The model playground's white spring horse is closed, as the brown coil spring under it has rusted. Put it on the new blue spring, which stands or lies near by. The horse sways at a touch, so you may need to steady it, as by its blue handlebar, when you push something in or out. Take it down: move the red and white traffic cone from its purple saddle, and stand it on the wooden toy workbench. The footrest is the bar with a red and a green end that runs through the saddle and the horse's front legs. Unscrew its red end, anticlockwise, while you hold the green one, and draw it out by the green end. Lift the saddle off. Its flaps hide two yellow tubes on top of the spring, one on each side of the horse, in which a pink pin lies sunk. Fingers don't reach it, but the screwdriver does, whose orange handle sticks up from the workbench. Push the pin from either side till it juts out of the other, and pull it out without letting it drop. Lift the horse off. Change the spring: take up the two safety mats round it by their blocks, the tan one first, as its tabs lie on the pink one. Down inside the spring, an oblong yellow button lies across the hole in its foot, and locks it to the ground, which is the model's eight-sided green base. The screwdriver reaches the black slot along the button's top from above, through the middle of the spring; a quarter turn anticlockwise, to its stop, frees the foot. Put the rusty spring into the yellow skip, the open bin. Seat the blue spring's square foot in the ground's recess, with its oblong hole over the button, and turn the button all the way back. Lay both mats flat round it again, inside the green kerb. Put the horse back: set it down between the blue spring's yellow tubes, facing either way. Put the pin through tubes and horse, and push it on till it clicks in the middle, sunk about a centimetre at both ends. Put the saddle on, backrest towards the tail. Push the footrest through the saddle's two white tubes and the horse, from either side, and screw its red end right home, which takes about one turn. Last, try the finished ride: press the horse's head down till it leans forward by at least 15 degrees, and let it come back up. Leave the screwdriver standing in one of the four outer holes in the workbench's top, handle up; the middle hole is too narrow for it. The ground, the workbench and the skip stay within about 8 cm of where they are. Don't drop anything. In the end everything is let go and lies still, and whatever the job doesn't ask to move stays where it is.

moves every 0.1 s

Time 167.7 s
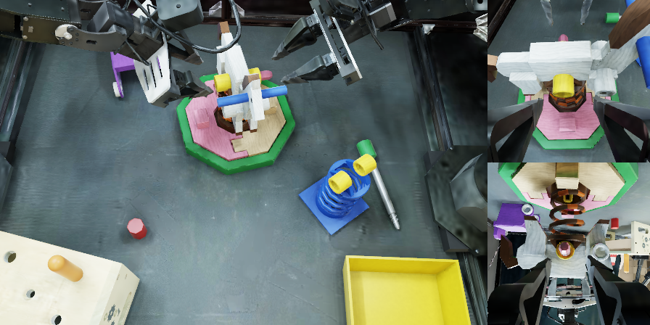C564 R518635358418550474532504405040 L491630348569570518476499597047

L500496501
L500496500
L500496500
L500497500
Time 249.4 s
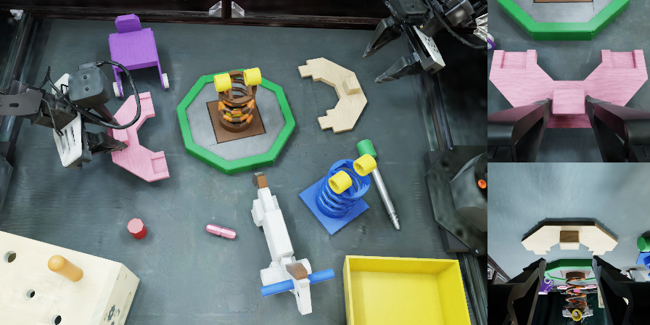C564 R567657377441578481529499404054 L454660337562576517472501596030

L499502499
L499502499
hold
hold
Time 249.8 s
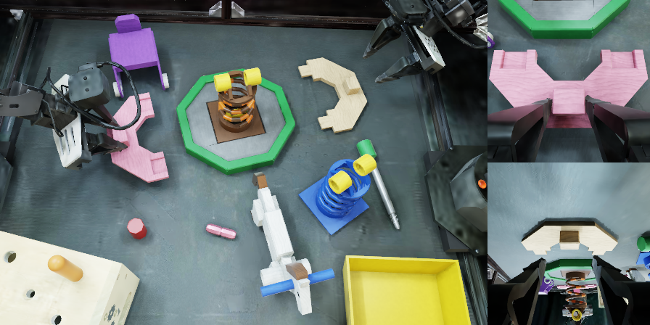C564 R567657377441578481529499404054 L454660336562577517472501596030

L500500499499500500525
L500500499499500500525
L499499500499500500521
L497498502
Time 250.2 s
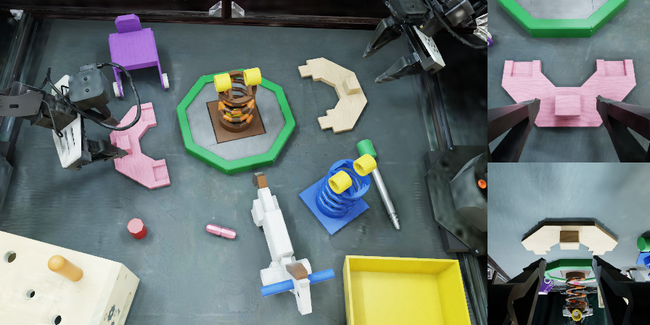C564 R567657377441578481529499404054 L453660336562577516473502596053

L497498502500499500500
L496498503
L496497502
L496496502
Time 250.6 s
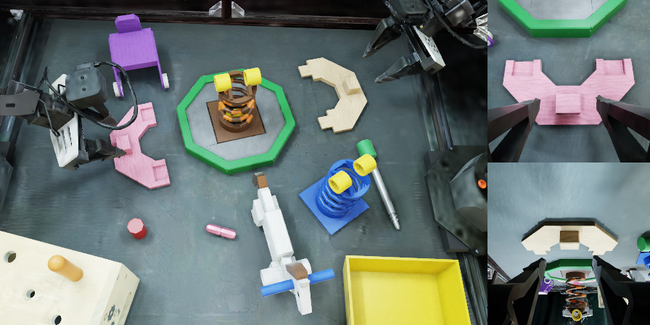C564 R567657377441578481529499404054 L453660336562577516473502596053

L494490499499501499500
L492487499500499502500
L489482496501500502500
L490485498503500503500
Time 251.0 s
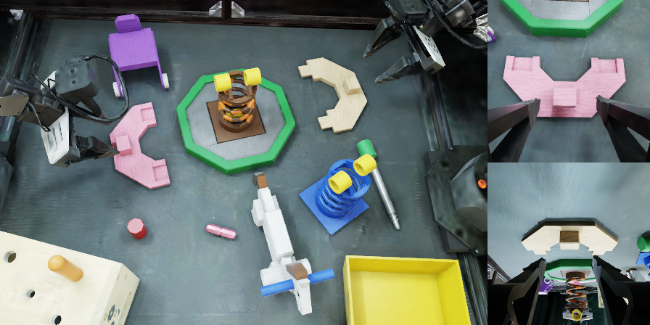C564 R567657377441578481529499404054 L450656334562577514470507595053

L489472493506506503500
L490461487507513502500
L496457479504518501500
L502458474501521501500
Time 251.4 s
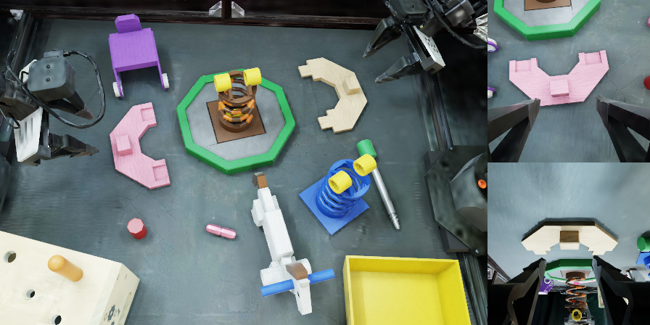C564 R567657377441578481529499404054 L446646329561579509486500599053

L506461470500522501500
L507464469500523501500
L508466468500523501495
L507468469500523501495
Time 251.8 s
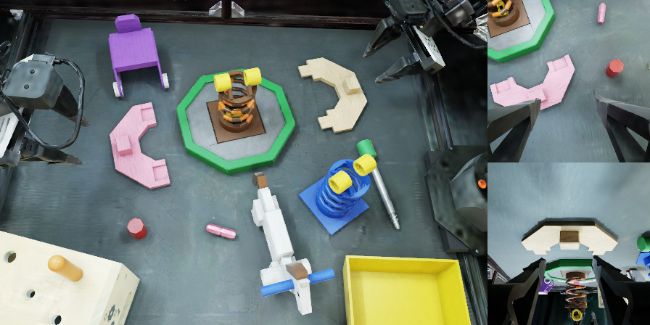C564 R567657377441578481529499404054 L446636320559580495510499599052

L507470469500523501495
L506471469500523501500
L506473468500523501500
L506475468500523502500
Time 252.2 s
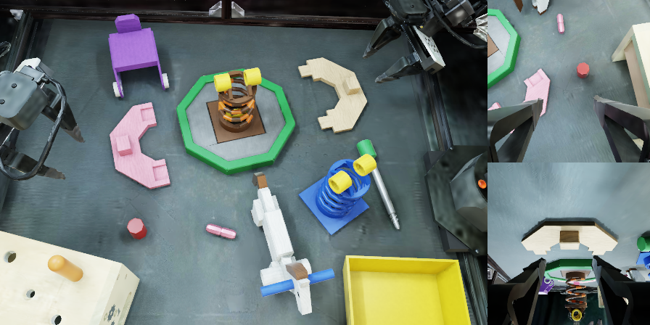C564 R567657377441578481529499404054 L446628309554582480537498593047

L506476468500523502500
L506477468500524502500
L506477468499524502495
L506478468499524502495
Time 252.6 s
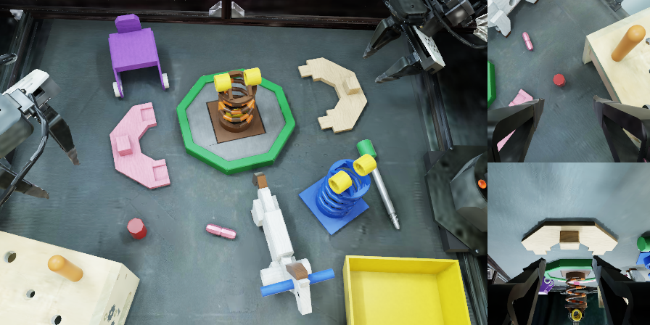C564 R567657377441578481529499404054 L446621298541585466565499576044

L505479468500524502500
L506480467500523502500
L505482468500523502500
L505484470499522501500
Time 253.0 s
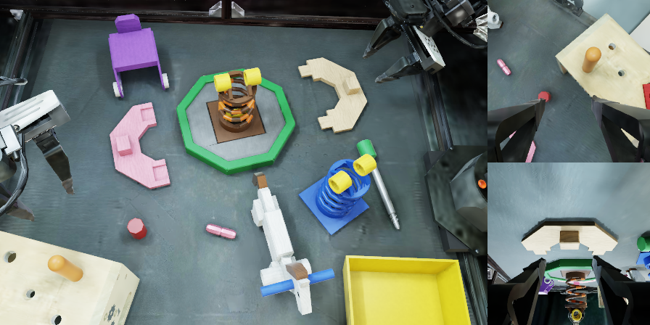C564 R567657377441578481529499404054 L446617287527586458583501555043

L504488478499516500500
L504490481499513500500
L504490483499512500500
L503491483499512500500
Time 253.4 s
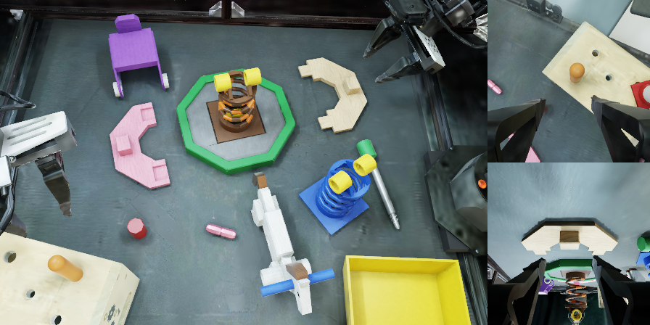C564 R567657377441578481529499404054 L446615282518587455591502541043

L503491485499510500500
L503492489499507499500
L503492490498506499500
L503492489498506499500
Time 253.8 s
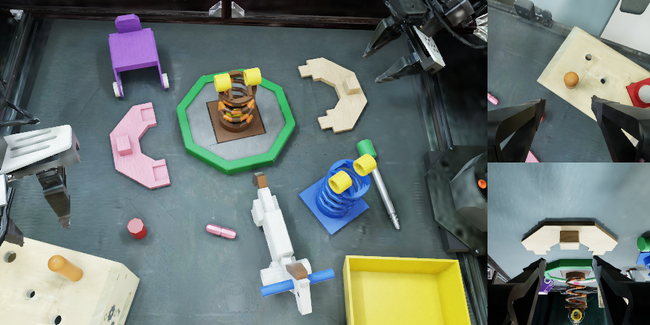C564 R567657377441578481529499404054 L446615279513588454594504534043

L503493488499507499500
L503493488499508499500
L502492491499506499500
L502493495498503499500
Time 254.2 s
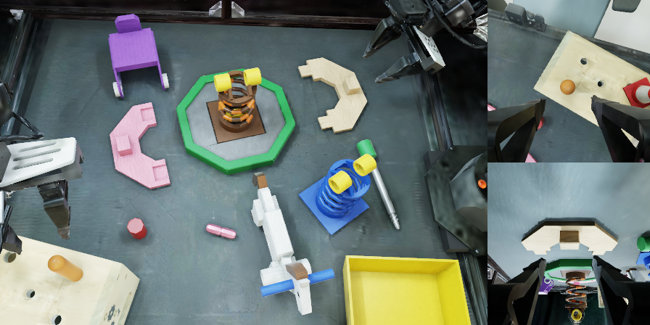C564 R567657377441578481529499404054 L446615277510588453596504528043

L502493496
L502493497
L503493497
L503493497
L502494497
L502494497
L503493497
L503493497
L503493497
L502494497
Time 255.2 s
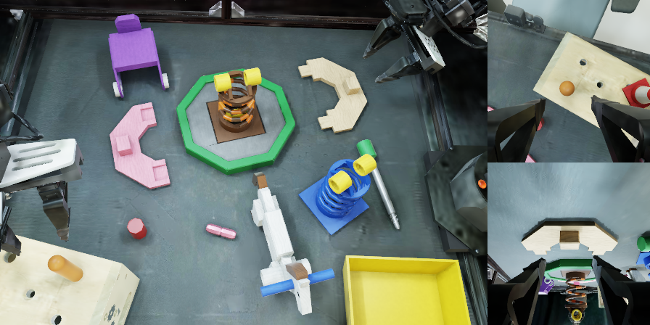C564 R567657377441578481529499404054 L446615276509588453596504527043

L503493497
L502495498
L502495499
L502496499
L501496499
L501496498
L501496499
L501496499
L501496499
L501496499
L501496499
L502496499
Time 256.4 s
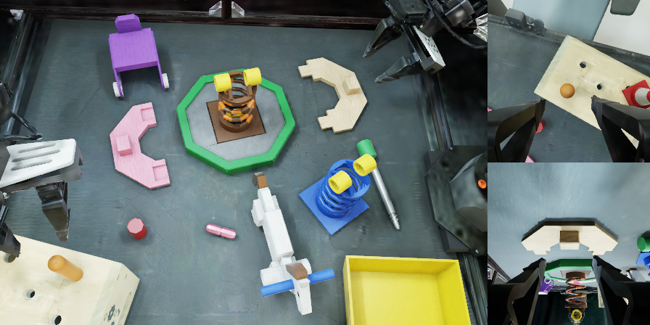C564 R567657377441578481529499404054 L447614276510587452596504526043

L501497499
L500498500
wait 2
L499513500500500501500
L498525500500500502500
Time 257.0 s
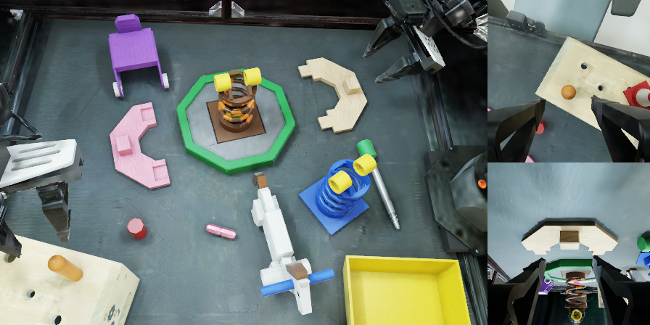C564 R567657377441578481529499404054 L447615275510587451597503526043

L496525499500500503500
L496525496
L497524493
L497521493
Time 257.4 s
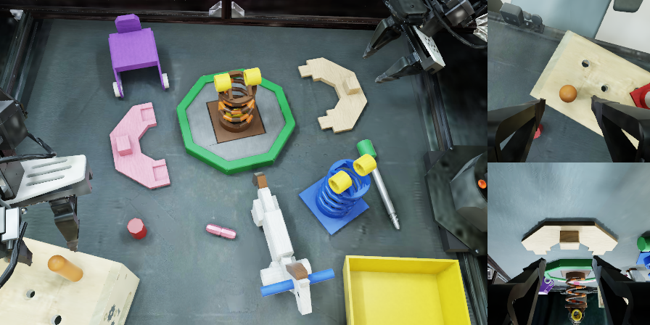C564 R567657377441578481529499404054 L447622274509587451596504526043

L497519493
L497518494
L497517495
L497515496
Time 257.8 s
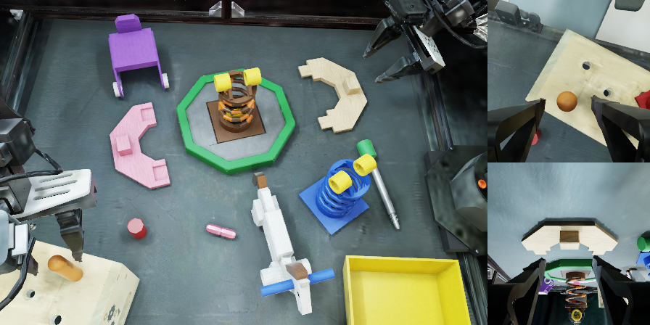C564 R567657377441578481529499404054 L447626273509587451596504526043

L497512497
L496509498
L496506498
L500502500500501500500
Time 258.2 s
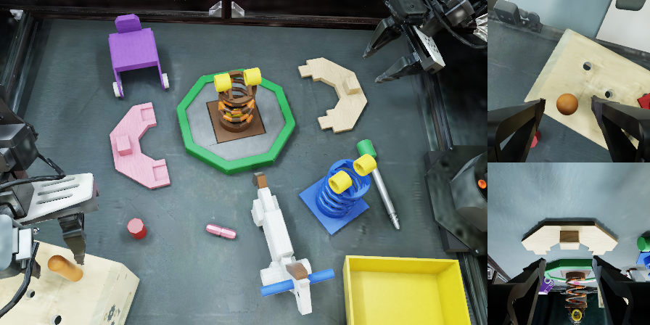C564 R567657377441578481529499404054 L448627272509587451596504526043

L503499501500500499500
L503499501
L502499500
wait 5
L500499500500506500500
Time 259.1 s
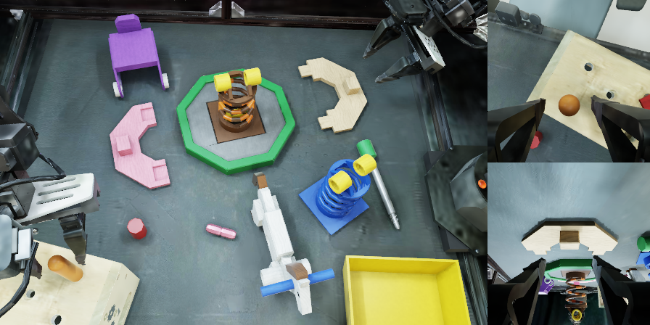C564 R567657377441578481529499404054 L448627272510587451597503526043

L500499500500512500500
L499499500500516500500
L499499501500518500500
L498499501500520501500
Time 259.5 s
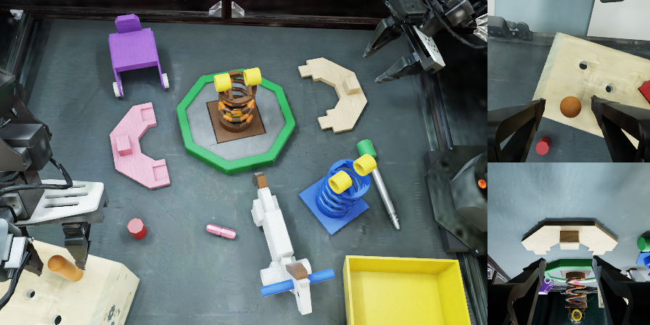C564 R567657377441578481529499404054 L448627272502587450600502508043

L498499502500520501500
L497499502500519501500
L498499501500517500500
L498500501500515500500
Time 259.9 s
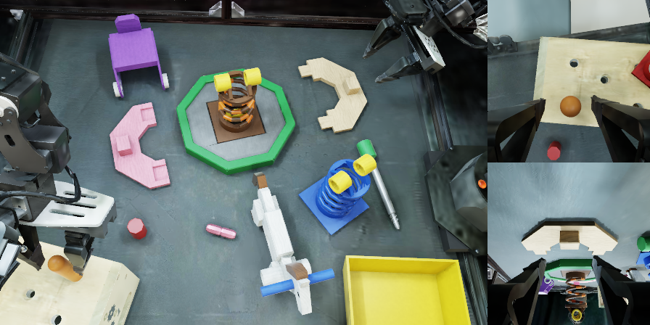C564 R567657377441578481529499404054 L448627272489587452598502482043

L498500501500513501500
L497501502501507501500
L497502502501503501500
L497501501
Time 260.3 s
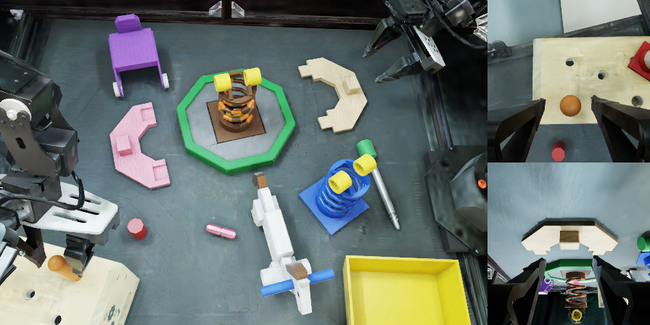C564 R567657377441578481529499404054 L447627273485587453597503475043

L497501501
L497501501
L497500500
L497501500
L497501500
L497501501
L497500501
L497500500
L498500501
L498501501
L497500500
L497500500
L497500501
L497501500
L497501501
L497501500
L497500500
L497500501
L498500501
L497500500
L497500500
L497501500
L497500500
L497500500
L497500501500501500460
L497500500500501500460
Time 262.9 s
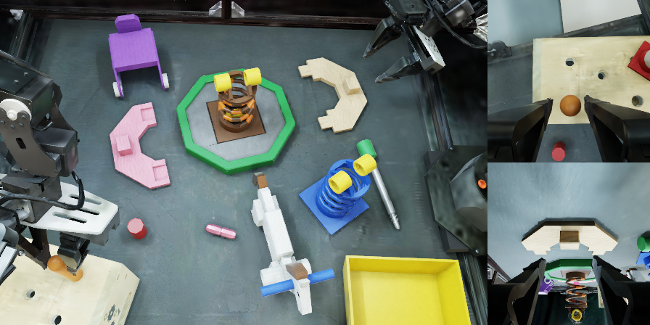C564 R567657377441578481529499404054 L447627273485587453597503474024

L497501500500501501471
L497500501500501500482
L497500500500501500482
L497501500500501501482
L498487501
L499474500500501500490
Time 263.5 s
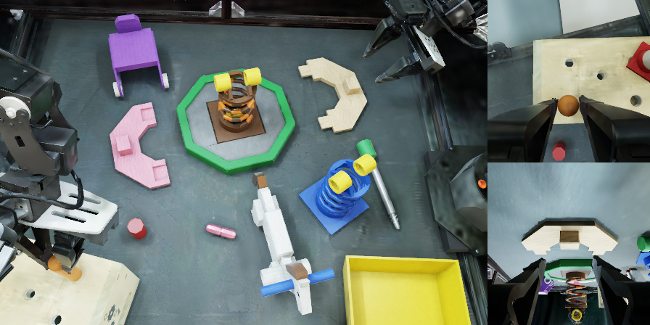C564 R567657377441578481529499404054 L447625273484587453596503474019

L499465502
L499462503500499499490
L498461503
L498461503
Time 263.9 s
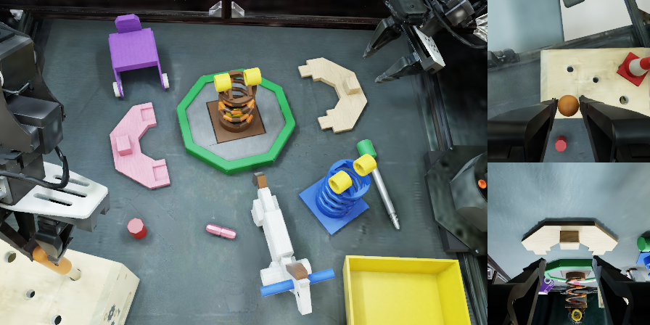C564 R567657377441578481529499404054 L448614273485587453597503474019

L501460509501497499490
L504460514501495500490
L512472524501490500490
L517485532500486500490
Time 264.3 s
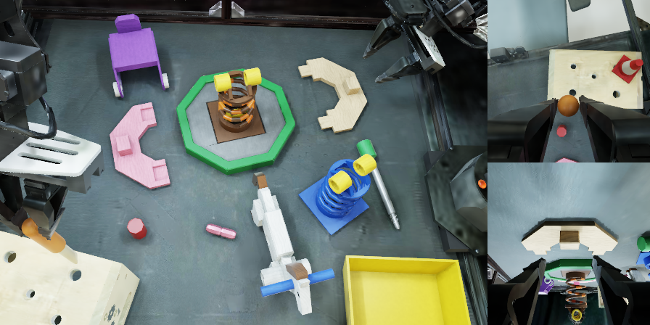C564 R567657377441578481529499404054 L451601278489587453598503482019

L518495531500485500490
L519497532500485501490
L521497532500484500490
L519497531500485500490
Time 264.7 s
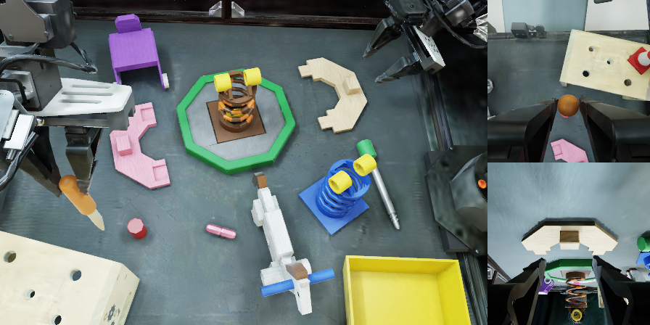C564 R567657377441578481529499404054 L457600287496587451600503498019

L519497532500485500490
L521497533500484500490
L520497531500485500490
L520497532500485500490
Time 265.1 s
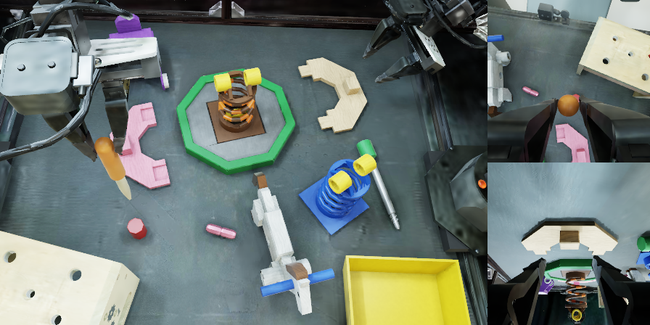C564 R567657377441578481529499404054 L466600299506587451598503519019

L521497534500484500490
L519496532500485500490
L520496533501485500490
L521496534501484500490
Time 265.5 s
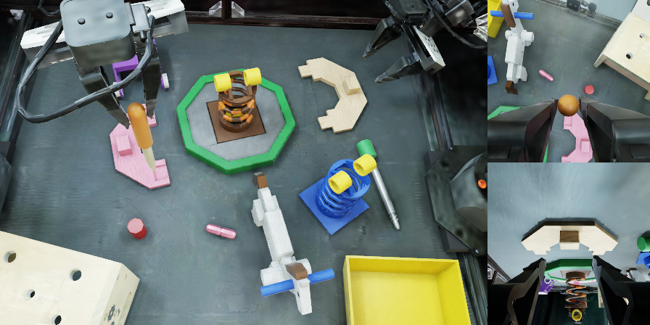C564 R567657377441578481529499404054 L473599308514587453594504534019

L519496532500485500490
L519495534500484500490
L520495535501484499490
L519495531501485499490
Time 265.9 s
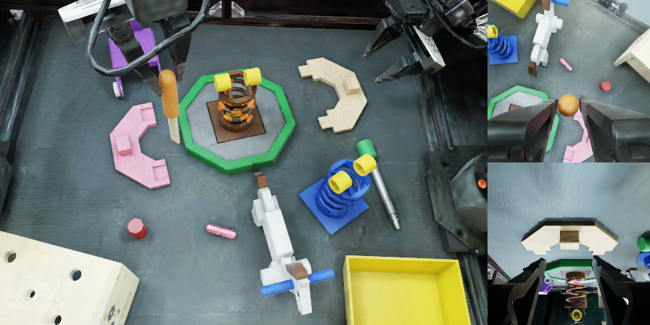C564 R567657377441578481529499404054 L482598320523587457585504553019

L519495533501485499490
L521494535501484499490
L519494532501485499490
L519494533501485499490
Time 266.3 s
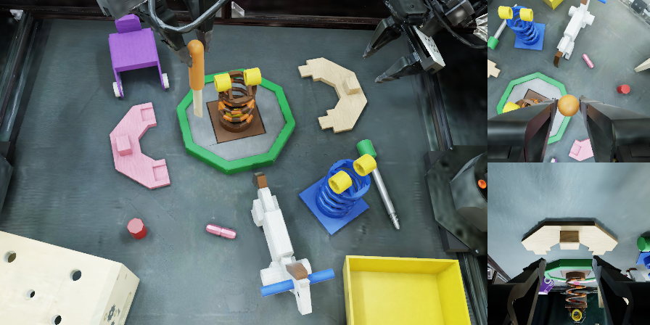C564 R567657377441578481529499404054 L490597331530587462573504568019

L520494535501484499490
L518494533501485499490
L516493531501486499490
L514493526501488499490
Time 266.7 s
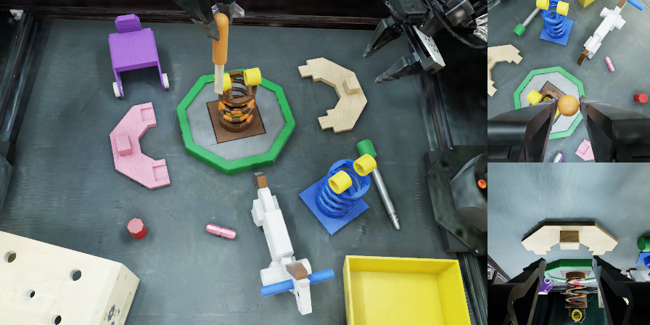C564 R567657377441578481529499404054 L497597341536587468560504580019

L512493522501490499490
L508493518501492499490
L505493512501495499490
L503494511501495499490
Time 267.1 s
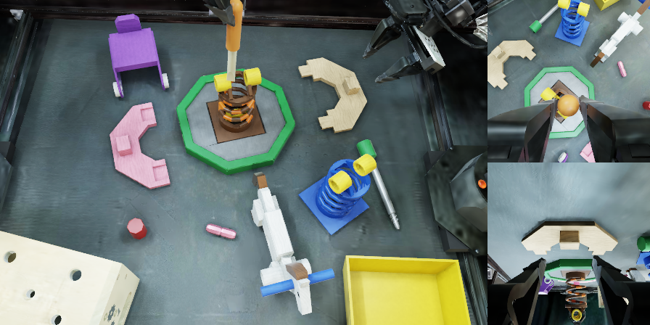C564 R567657377441578481529499404054 L501597346539587471554504584019

L502493510501495499490
L502492510501495499490
L502493510501496499490
L502492509501496499490
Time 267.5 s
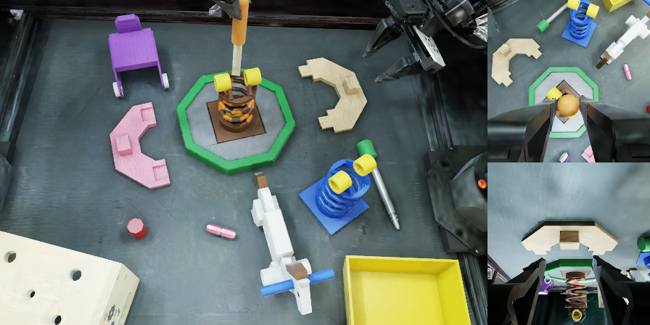C564 R567657377441578481529499404054 L503597349540587472550504587019

L501494509501496500490
L500493507501497499490
L499493505
L498492504
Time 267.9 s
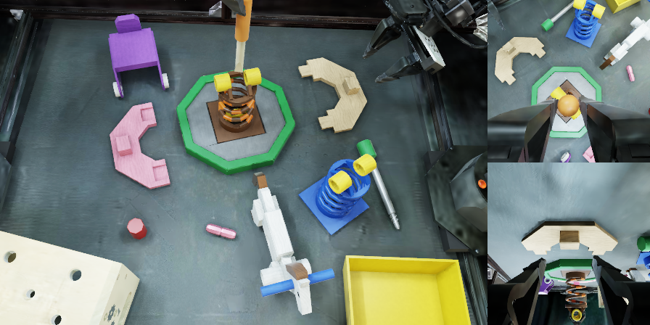C564 R567657377441578481529499404054 L504597351541587473548505588019

L498493503
L497493502
L497493501
L497493501
L497493501
L497493501
L497493501
L497493501
L497493501
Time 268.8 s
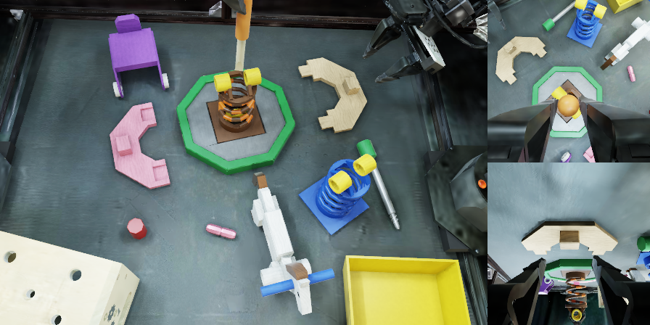C564 R567657377441578481529499404054 L504596351541587474547504588019

L497494501
L498496500
L499497499
L499497499
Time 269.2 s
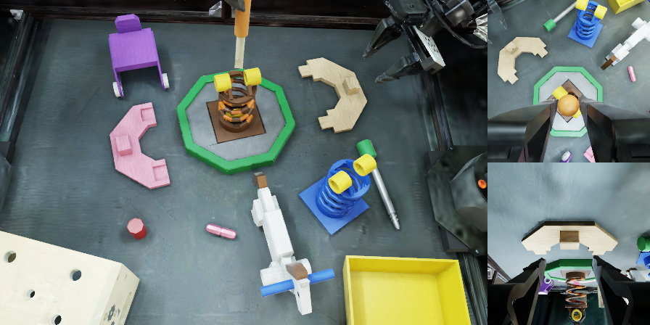C564 R567657377441578481529499404054 L504596351541587474547504588019

L499497499
L499497499
L499498499
L499498499
L499498499
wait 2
L498502499500500501490
L498504498499499502490
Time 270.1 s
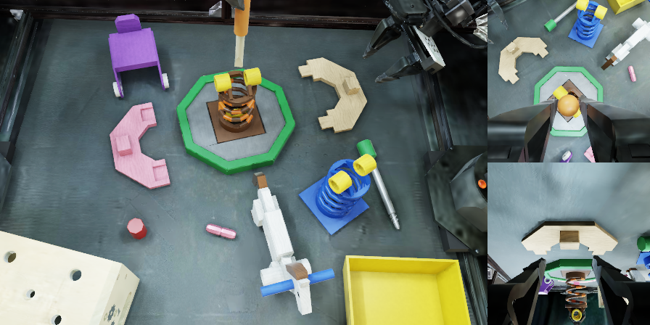C564 R567657377441578481529499404054 L504595351542587475546504588019

L498508498
L498510499
L498509499
L498508500501501500490
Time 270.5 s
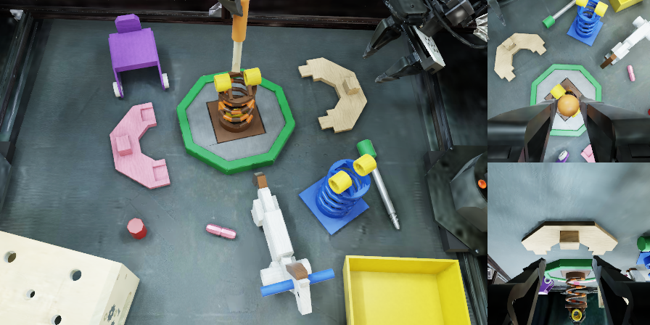C564 R567657377441578481529499404054 L504598351541588474545505589019

L499508501
L499508501
L498510501
L498510501
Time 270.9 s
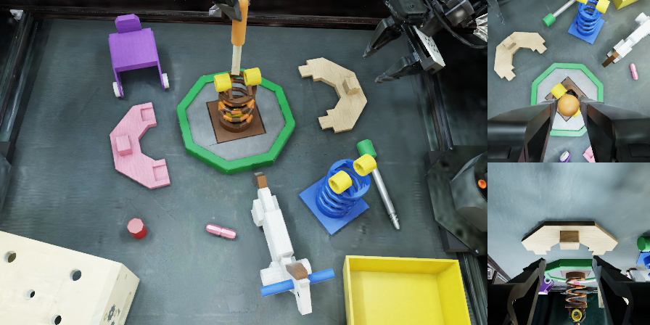C564 R567657377441578481529499404054 L503600352541588475546504589019

L499509501
L499509500
L499509500
L499508500
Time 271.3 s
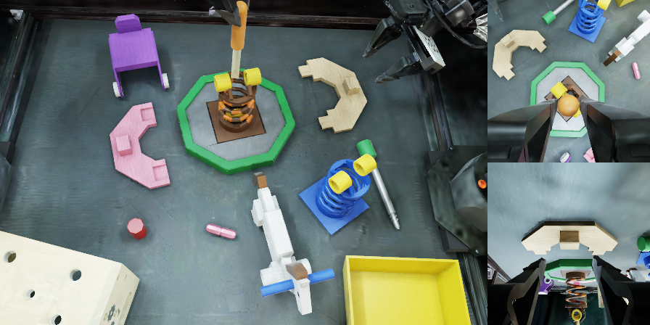C564 R567657377441578481529499404054 L503603352541588475546504589019

L499508500
L499509500
L498509500
L498509500
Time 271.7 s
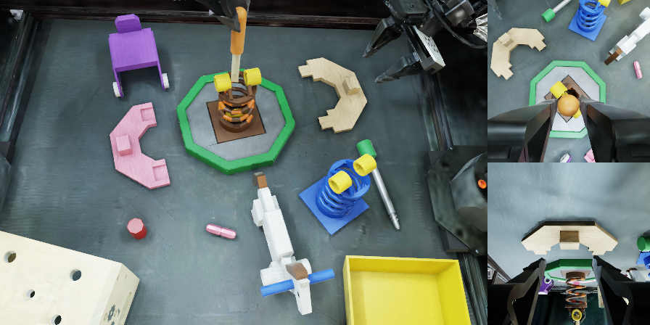C564 R567657377441578481529499404054 L503606352541588475546504589019

L499510500
L500509499
L499509499
L499509499
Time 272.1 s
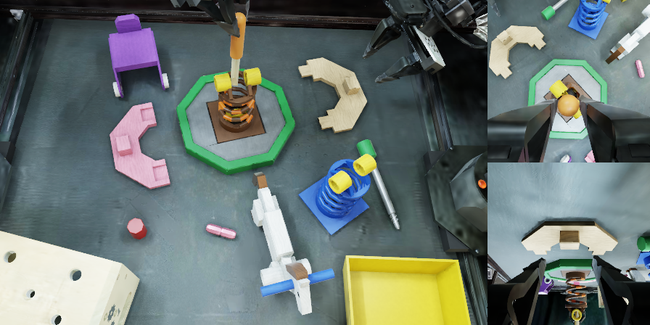C564 R567657377441578481529499404054 L503608352541588475546504589019

L499509498
L500509499
L499509498
L500508498
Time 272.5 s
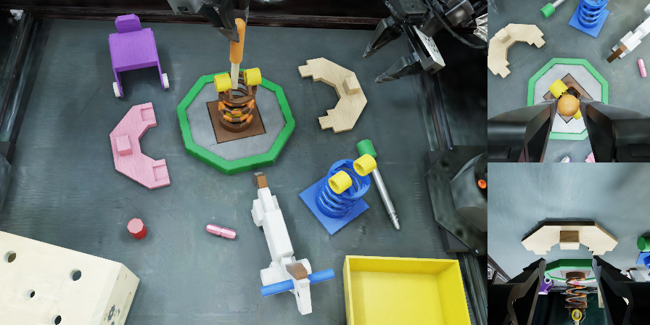C564 R567657377441578481529499404054 L503611352541588475546504589019

L499509498
L499510498
L499509498
L499509498
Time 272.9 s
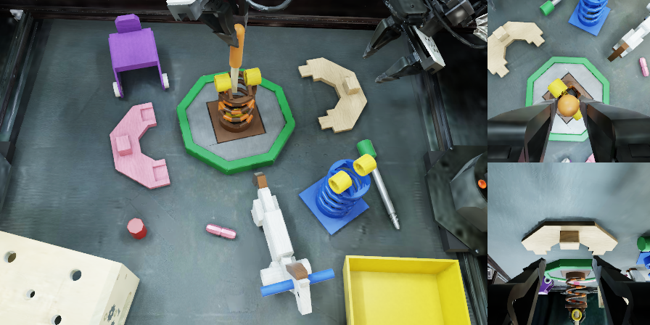C564 R567657377441578481529499404054 L503614352541588475546504589019

L500509498
L500509498
L500509498
L500509498
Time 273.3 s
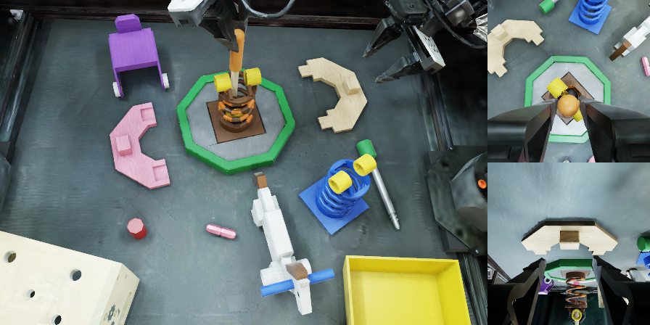C564 R567657377441578481529499404054 L503616352541588475546504589019

L499509498
L499505498
L499503498
L501500499500501499490
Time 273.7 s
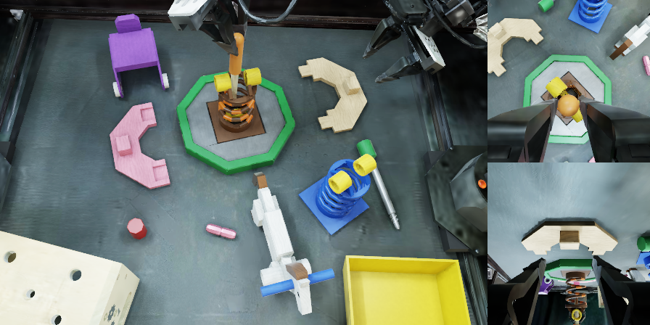C564 R567657377441578481529499404054 L503618352541588475546504589019

L503497501
L503497501
L503497501
L503499500
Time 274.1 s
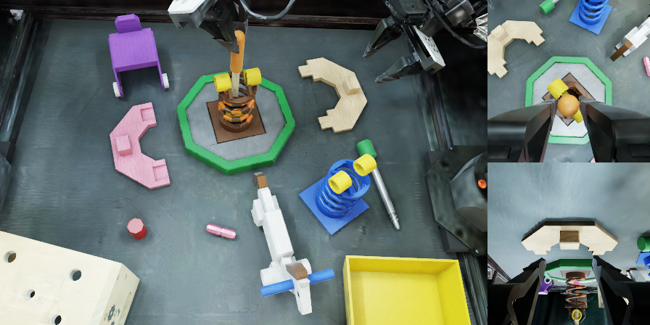C564 R567657377441578481529499404054 L503617352542588475546503589019

L502501500
L502502500
L502503500
L502503500
L502503500
L502503500
L501502500
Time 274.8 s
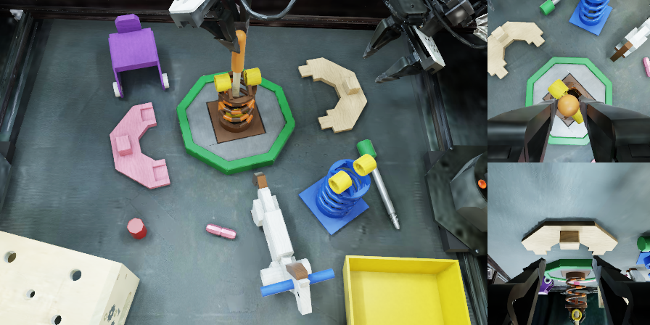C564 R567657377441578481529499404054 L503617352542587475546503589019

hold
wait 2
L499503499
L497506498
L497506498
